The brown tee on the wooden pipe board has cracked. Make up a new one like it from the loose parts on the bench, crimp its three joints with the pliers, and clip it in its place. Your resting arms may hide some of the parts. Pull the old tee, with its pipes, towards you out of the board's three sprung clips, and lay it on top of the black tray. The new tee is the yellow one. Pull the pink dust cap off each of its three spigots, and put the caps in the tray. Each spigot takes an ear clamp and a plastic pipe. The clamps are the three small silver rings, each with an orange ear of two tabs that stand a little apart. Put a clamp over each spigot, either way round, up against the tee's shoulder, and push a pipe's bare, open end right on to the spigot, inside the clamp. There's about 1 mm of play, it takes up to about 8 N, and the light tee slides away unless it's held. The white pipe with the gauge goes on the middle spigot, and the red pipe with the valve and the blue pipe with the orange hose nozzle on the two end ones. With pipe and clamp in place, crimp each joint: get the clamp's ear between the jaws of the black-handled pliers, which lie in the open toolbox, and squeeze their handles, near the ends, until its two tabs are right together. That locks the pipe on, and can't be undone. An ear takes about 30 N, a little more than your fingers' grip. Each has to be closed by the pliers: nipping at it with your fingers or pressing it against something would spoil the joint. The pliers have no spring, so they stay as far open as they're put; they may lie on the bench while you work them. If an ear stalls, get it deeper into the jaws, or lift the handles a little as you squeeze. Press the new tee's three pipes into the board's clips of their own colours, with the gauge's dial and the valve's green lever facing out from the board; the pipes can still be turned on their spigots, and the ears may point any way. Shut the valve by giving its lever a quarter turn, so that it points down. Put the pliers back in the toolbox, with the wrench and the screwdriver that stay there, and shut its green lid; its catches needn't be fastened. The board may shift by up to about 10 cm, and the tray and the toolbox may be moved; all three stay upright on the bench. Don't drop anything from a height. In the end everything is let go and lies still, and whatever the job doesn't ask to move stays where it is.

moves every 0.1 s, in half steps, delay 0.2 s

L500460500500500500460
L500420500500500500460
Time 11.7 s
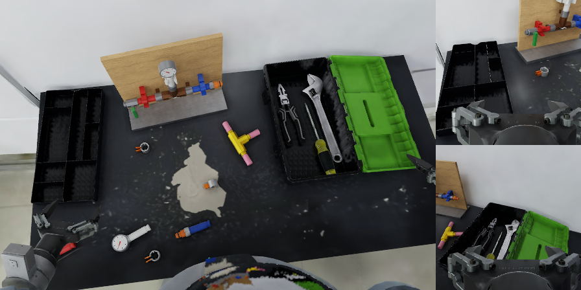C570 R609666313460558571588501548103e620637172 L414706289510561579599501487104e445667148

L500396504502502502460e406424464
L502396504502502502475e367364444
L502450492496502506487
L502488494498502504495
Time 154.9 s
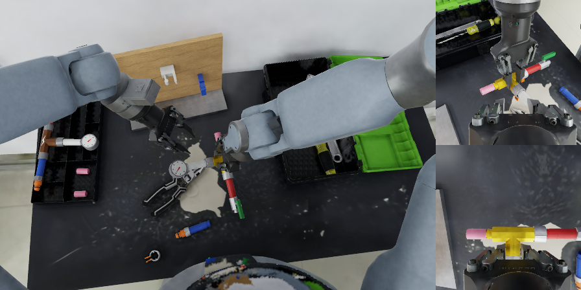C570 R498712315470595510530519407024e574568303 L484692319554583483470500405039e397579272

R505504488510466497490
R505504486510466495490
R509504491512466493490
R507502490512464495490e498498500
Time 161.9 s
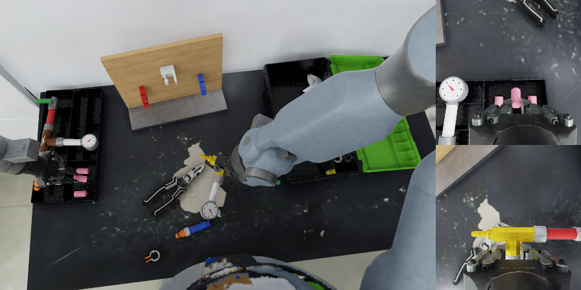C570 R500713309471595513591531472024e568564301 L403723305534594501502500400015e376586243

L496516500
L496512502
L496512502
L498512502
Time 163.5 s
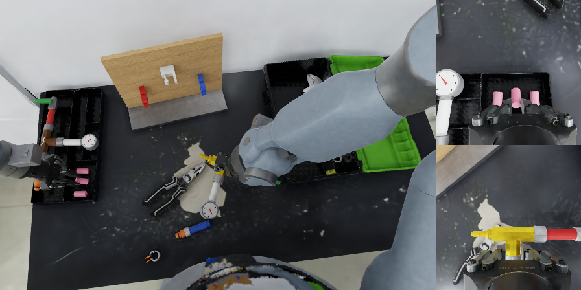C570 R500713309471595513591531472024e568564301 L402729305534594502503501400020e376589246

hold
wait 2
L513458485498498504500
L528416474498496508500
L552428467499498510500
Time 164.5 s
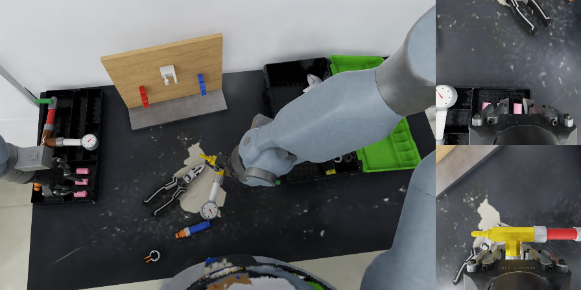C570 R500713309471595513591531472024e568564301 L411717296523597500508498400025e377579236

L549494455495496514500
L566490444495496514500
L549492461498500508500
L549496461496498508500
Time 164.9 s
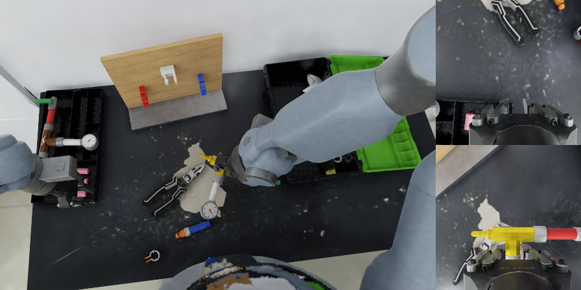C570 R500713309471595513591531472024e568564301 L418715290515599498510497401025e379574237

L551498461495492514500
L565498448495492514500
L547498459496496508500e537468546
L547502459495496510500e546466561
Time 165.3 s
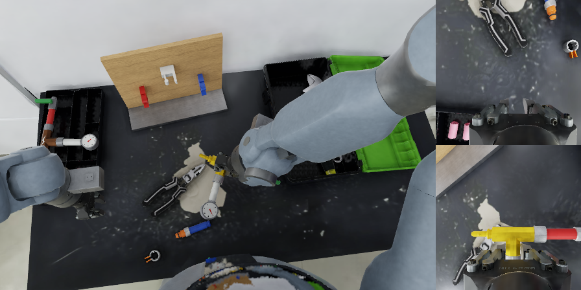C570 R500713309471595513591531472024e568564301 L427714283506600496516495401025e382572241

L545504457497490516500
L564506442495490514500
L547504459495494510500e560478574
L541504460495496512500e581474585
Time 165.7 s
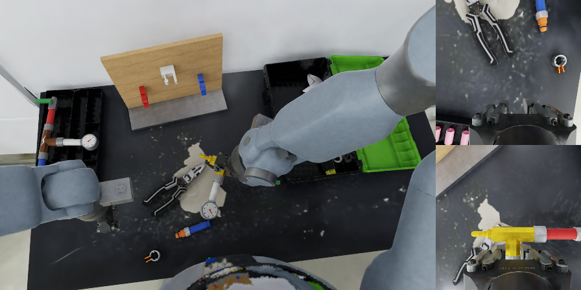C570 R500713309471595513591531472024e568564301 L439715274497600494525495403025e391568254

L549508461499490516500
L557510449497490516500
L543506459495494510500e588496572
L534506470498494508500e601484558
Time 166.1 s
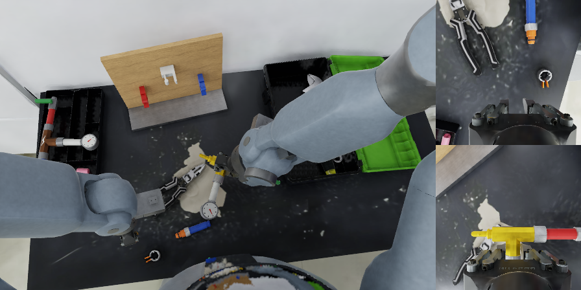C570 R500713309471595513591531472024e568564301 L447716267488599492532497405025e404566269

L527504478501492510500
L527506478500494508500
L523504479500496506500e574498531
L519504485500496506500e567494524
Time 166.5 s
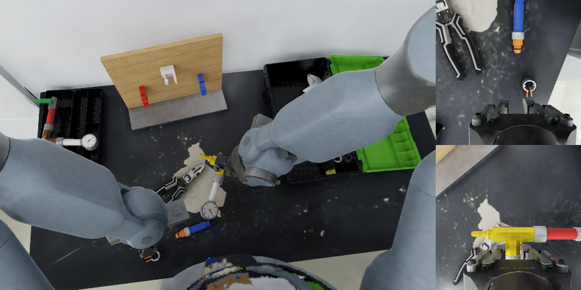C570 R500713309471595513591531472024e568564301 L454717261482598490538498407025e421566282

L513502491
L512502493500498502500
L510502495500496504500
L510502495
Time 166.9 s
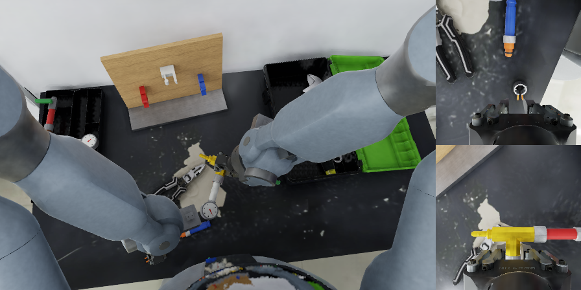C570 R500713309471595513591531472024e568564301 L457718258479597489540499408025e432566286

L512504497502498502500e499520512
L510502495e493524514
L508502495500498502500
hold
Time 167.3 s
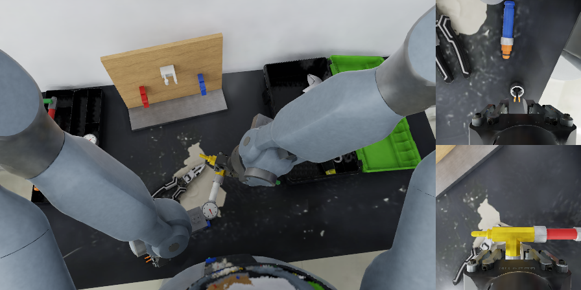C570 R500713309471595513591531472024e568564301 L459718257477597489542500409025e434568289

Le492506501
Le488506499
hold
hold
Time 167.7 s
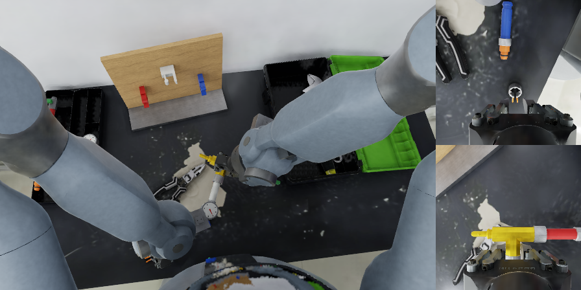C570 R500713309471595513591531472024e568564301 L459718256476596489542501409025e434570290

hold
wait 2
L496524498500498498515
L494542496500498498515
L490544493498498500511
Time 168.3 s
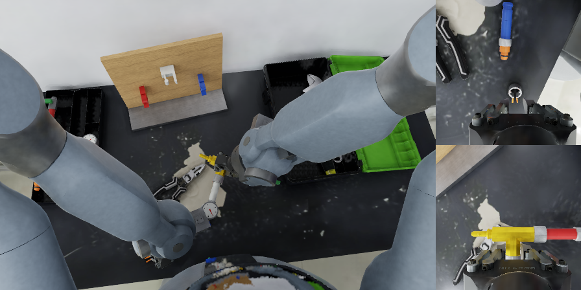C570 R500713309471595513591531472024e568564301 L460719256476597489543501410027e433571290

L492536498e483550519
L494522500e477538511
L496518496
L496518498
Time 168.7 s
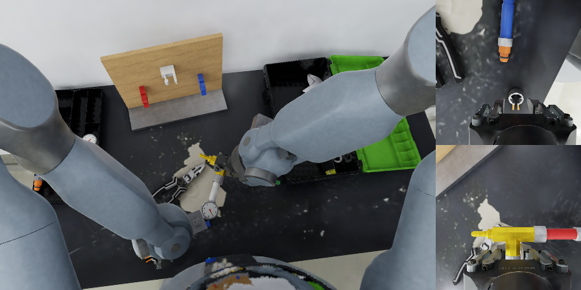C570 R500713309471595513591531472024e568564301 L458727256477597489543500410039e431581294

L494518498
L494514498e488522503
L496512500e484522503
L498512498
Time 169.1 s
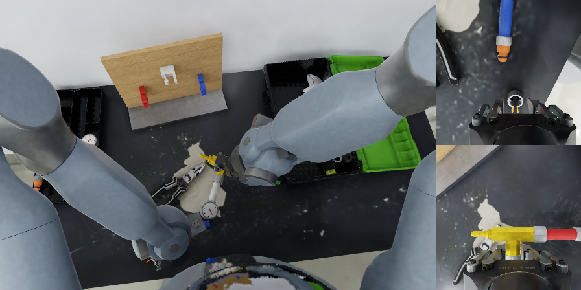C570 R500713309471595513591531472024e568564301 L458730255477597489543500410039e430585295

L498512500
L496512500
L496508500
hold
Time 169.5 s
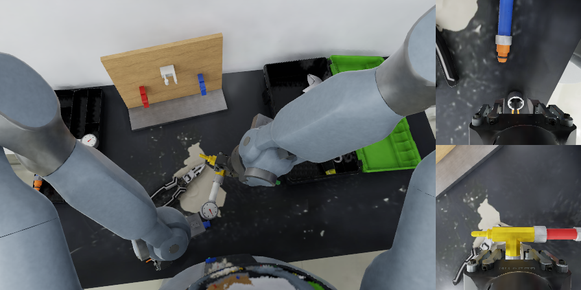C570 R500713309471595513591531472024e568564301 L457732255477597489543500410039e428588296

hold
hold
L500500500500500500461
L500500500500500500461
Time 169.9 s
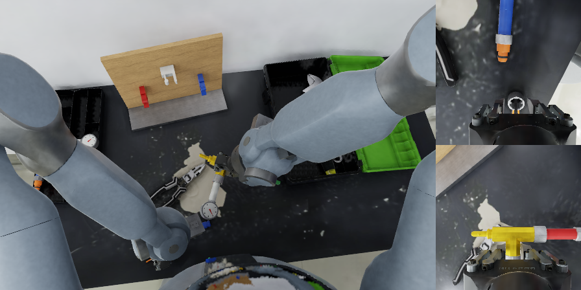C570 R500713309471595513591531472024e568564301 L457733255477597489543500410039e428589296

L500500500500500500472
L500500500500500500475
L500500500500500500475
L500500500500500500475
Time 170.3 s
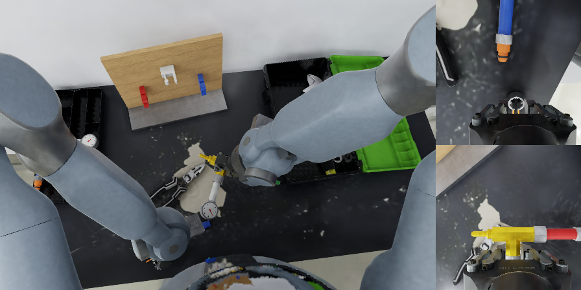C570 R500713309471595513591531472024e568564301 L457733255477597489543500410026e427587295

L505460510498504494490
L511418523497506488490
L519430543496512476490
L525462554496516468490e452422433
L520480559496512468490e479434447
L518480567498516470490
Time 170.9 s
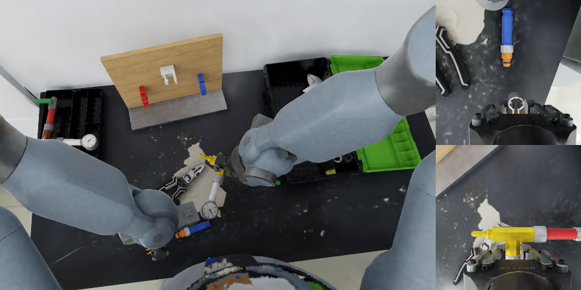C570 R500713309471595513591531472024e568564301 L462721261493599486535489407026e415574284

L520484565498514470490
L522484567498514468490e490476473
L522484567500514468490e495482482
L516484571502514470490
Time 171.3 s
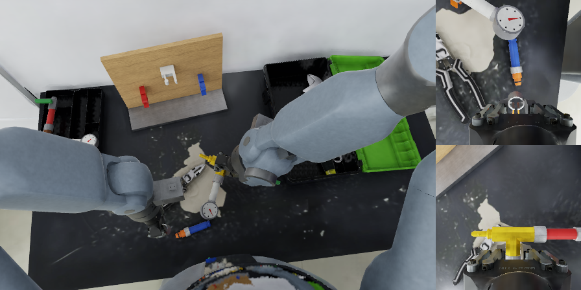C570 R500713309471595513591531472024e568564301 L467718273515597482519480404026e410568276

L520484565502514468490
L520486567502514466490
L520486565502512466490
L520486567504512468490
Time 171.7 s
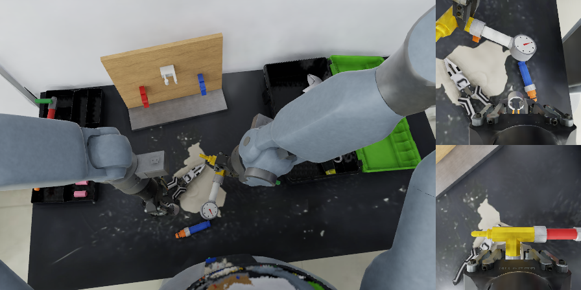C570 R500713309471595513591531472024e568564301 L472715284533592481504478403027e406568273

L524484568506512466490
L524484568506512466490
L520486567506512466490
L522486567508512466490
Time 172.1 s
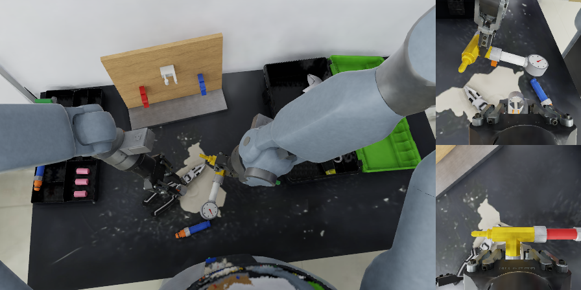C570 R500713309471595513591531472024e568564301 L477711298555581478487482402027e400577275

L518488563508508468490
L515490553508506474490
L511492545505506480490
L508494527503504488490
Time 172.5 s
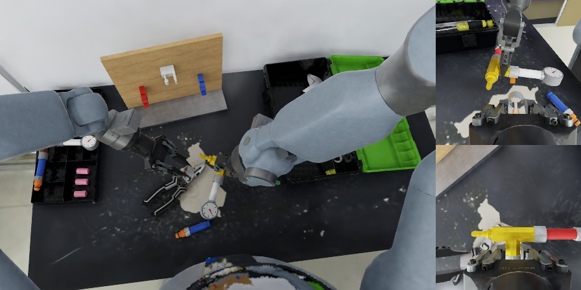C570 R500713309471595513591531472024e568564301 L481708308569569477477490403027e398586277

L507496522505502490490
L509494519505504488490
L507494518503502490490
L507496518502502492490
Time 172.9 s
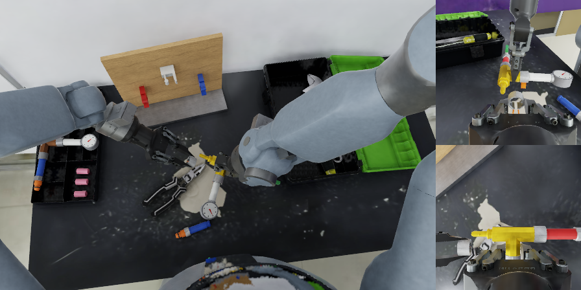C570 R500713309471595513591531472024e568564301 L483707313575562477474496404027e398592279

L507494514502502492490e488528497
L507496512500502492490e484532495
L505496512500500492490
L505496512502502494490
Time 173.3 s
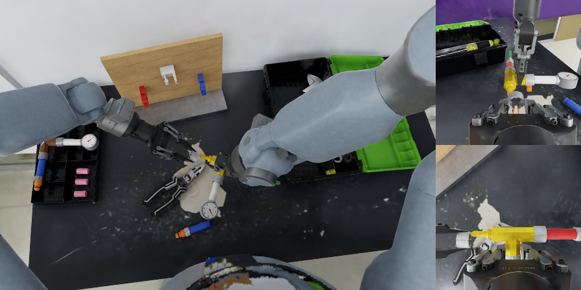C570 R500713309471595513591531472024e568564301 L485706317578558476472499404027e397597280

L503496510
L502496506e490516493
L504498502e488514493
hold
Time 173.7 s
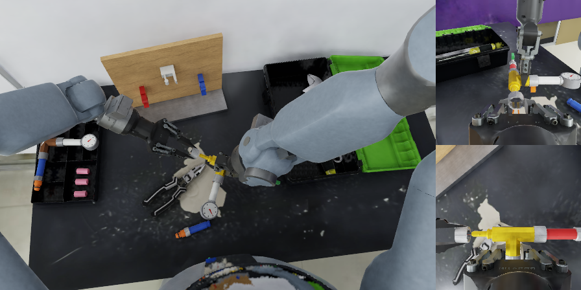C570 R500713309471595513591531472024e568564301 L485706318579556476471500404027e396600280

hold
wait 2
L508502497500500498490
L516508493498500498490
L514506495
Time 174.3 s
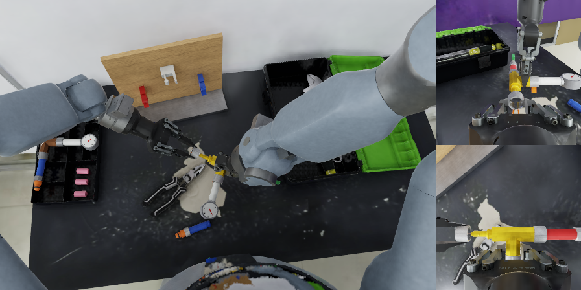C570 R500713309471595513591531472024e568564301 L485706319580556476471501404027e395601279

L516504495e494516498
L516502497e492516496
L516502493
L514502493
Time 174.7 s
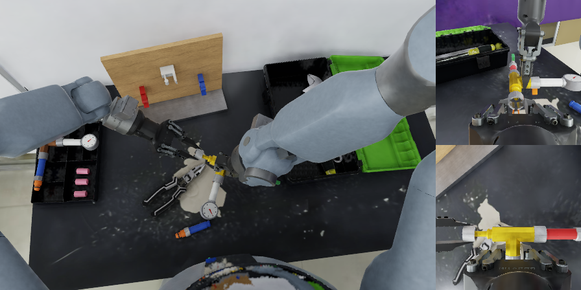C570 R500713309471595513591531472024e568564301 L488707318580555476471500404027e395604280

L510502495
L512502495
L514502495
L512502495e494514496
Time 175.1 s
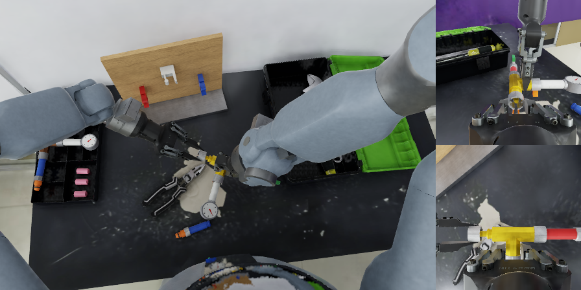C570 R500713309471595513591531472024e568564301 L490708317580555476471500404027e394605280

L508500495e492512494
L504498496
L502498496
hold
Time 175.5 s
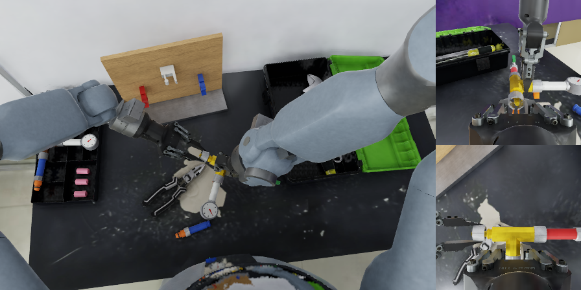C570 R500713309471595513591531472024e568564301 L491708317580555476471500404027e394606279

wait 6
L502502500
hold
L504502500
L506502500
L508504499
L510504497
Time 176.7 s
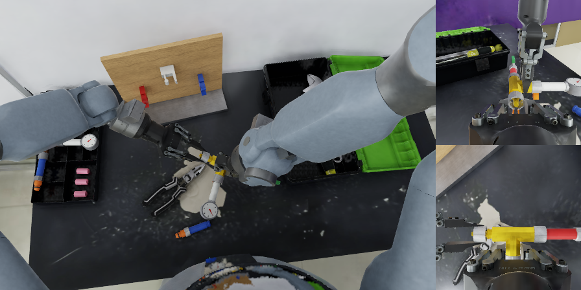C570 R500713309471595513591531472024e568564301 L492708317580555476471500404027e394606279

L512504495
L514504495e498512500
L514504495e498512500
L510502497
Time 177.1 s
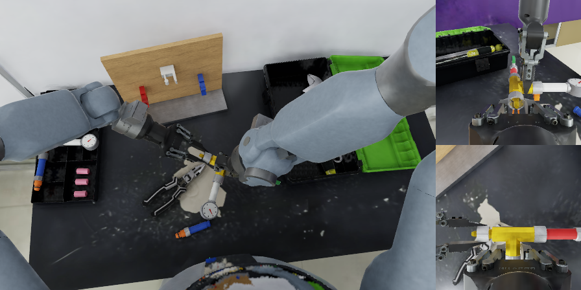C570 R501713309472595513591531472024e568564301 L493709316580555476471500404027e394607280

L504502498
L500500500
L498500502
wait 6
L500500500500500500514
L500500500500500500512
L500500500500500500511
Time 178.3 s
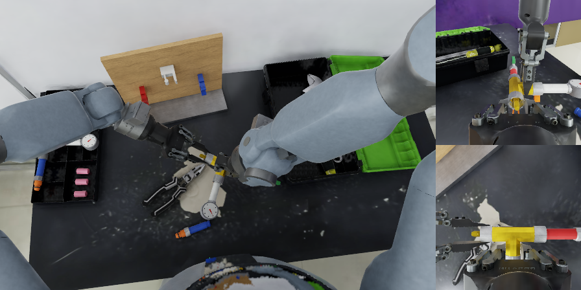C570 R500713309471595513591531472024e568564301 L494709316580555476471500404027e394608280

R504502500
R504502500
R504502500
hold
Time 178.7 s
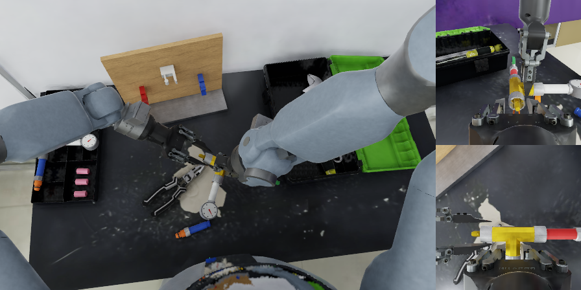C570 R500713309471595513591532472024e568564301 L494709316580555476471500404038e394608279

L472492498498498502500
L442486496496494506500
L426484497496492508500
L452494467491490513500
L474508440487486519500
L490508435489490515500
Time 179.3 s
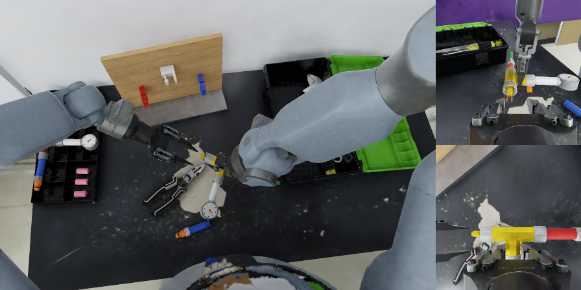C570 R500713309471595513591531472024e568564301 L482707315578559479477494403038e388604273

L494510434489488517500
L494516430487482523500
L502508442489488515500
L503510444489488515500e499470486
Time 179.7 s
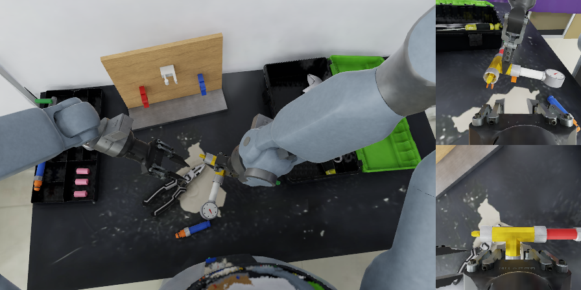C570 R500713309471595513591531472024e568564301 L480710304572567481489485402038e384599267

L498518442488482525500e499466486
L501520424486482529500
L507516426488482525500
L505510450493490516500
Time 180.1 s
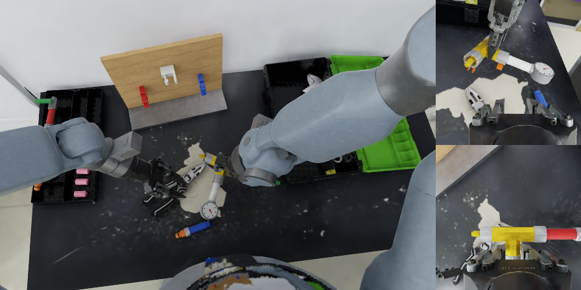C570 R500713309471595513591531472024e568564301 L479715292560578484507475403038e383593262

L505508456493490514500
L500512462495486518500
L503512454493488516500
L504506470495494510500
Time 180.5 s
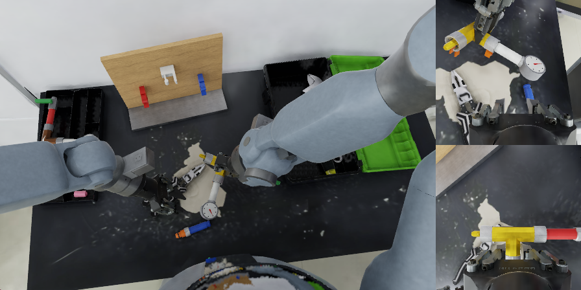C570 R500713309471595513591531472024e568564301 L479717285553584486519473406038e383591261

L501506476498496508500e513484513
L501506478497494510500e517480517
L499506476497494510500
L501504480500496508500
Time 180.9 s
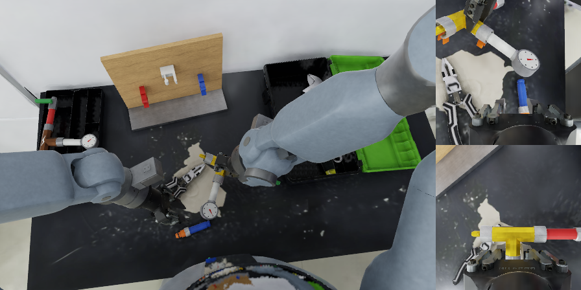C570 R500713309471595513591531472024e568564301 L479719280547587487527472408038e384590262

L501504482498496506500
L501504482498496504500e521478519
L501504484498496506500e527474524
L497504484500498508500
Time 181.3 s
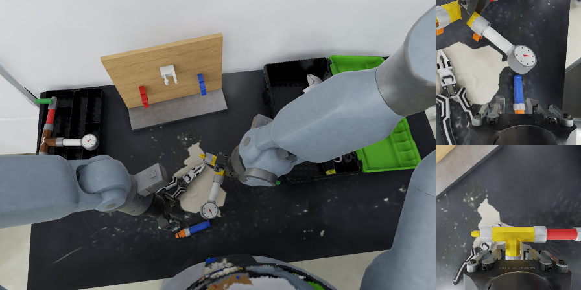C570 R500713309471595513591531472024e568564301 L479720276543589488533472410038e386589264

L499502488
L501500490
L500500494e511488509
Le511488509
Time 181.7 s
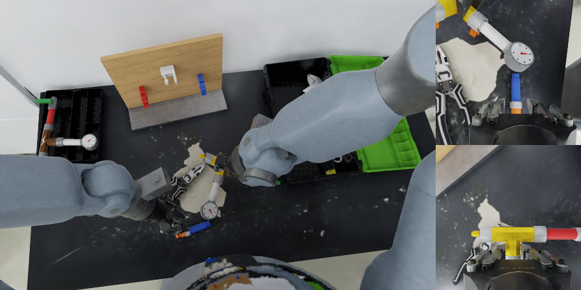C570 R500713309471595513591531472024e568564301 L479720275540591488535473410038e389586267

hold
hold
hold
hold
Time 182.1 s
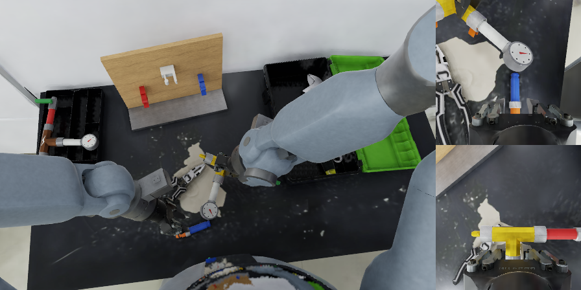C570 R500713309471595513591531472024e568564301 L479721274540591488535473410038e390585268

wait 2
L508518499
L514534497
L514536495
L510528499
L506516500e517506521
L506514500e517504519
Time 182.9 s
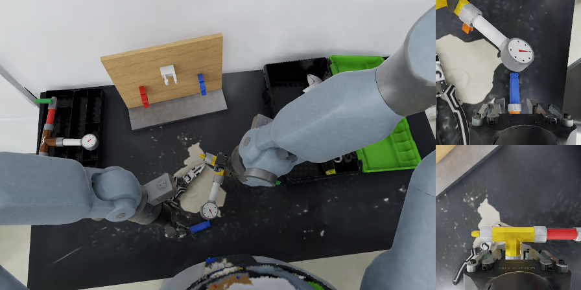C570 R500713309471595513591531472024e568564301 L482727273540591488535473410038e393589273

L504516502
L504516500
L504512502
L506512502
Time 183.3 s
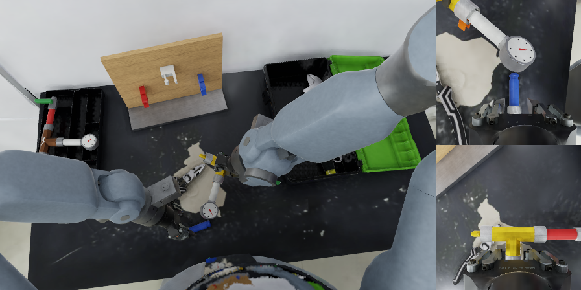C570 R500713309471595513591531472024e568564301 L483729272540591488535473410038e395590276

L506512502
L506512502
L504508504
L502504504
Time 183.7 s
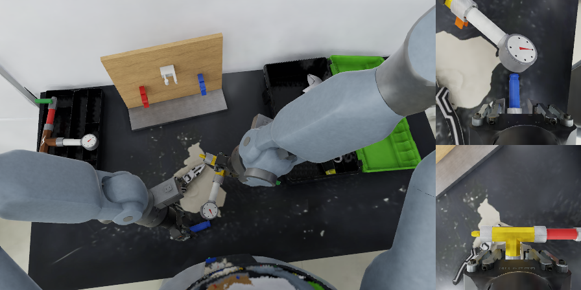C570 R500713309471595513591531472024e568564301 L484731272540591488535473410038e396592278

L500502504
hold
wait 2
L500500502500498500462
L500500502500498500462
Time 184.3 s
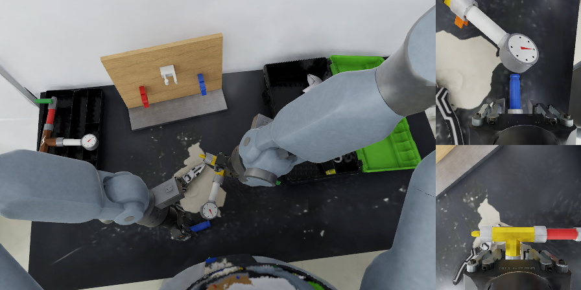C570 R500713309471595513591531472024e568564301 L484732272540591488535473410038e396593278

L502500500500500500474
L502500500500500500484
L500500500500500500484
L500500500498500500484
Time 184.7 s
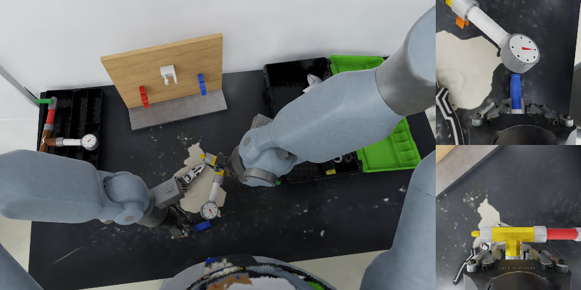C570 R500713309471595513591531472024e568564301 L484732272540591488535473410017e396592278

L500458500
L500416500
L504392498
L504394494
L504394496e508402438
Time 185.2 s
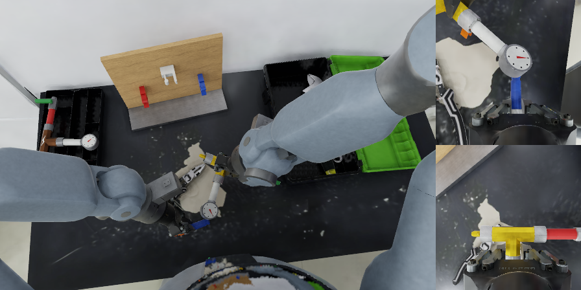C570 R500713309471595513591531472024e568564301 L483722273540591488536472411017e394585273

L506394498e520394435
L500438502
L500480502
L498500496
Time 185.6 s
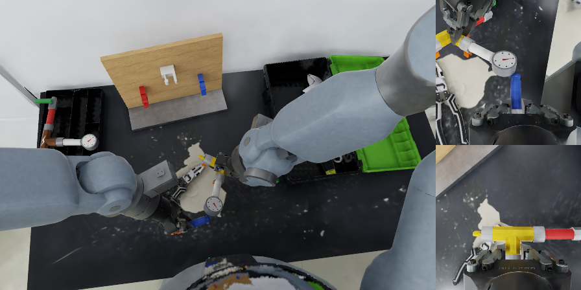C570 R500713309471595513591531472024e568564301 L484702273540591488536472411017e395568261

L498500494
L500500494
L500498496
hold
hold
L500500496
L500500496
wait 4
L497500510504504500490e504496502
L493500544510516503490e519490513
L486500589518530507490e538482528
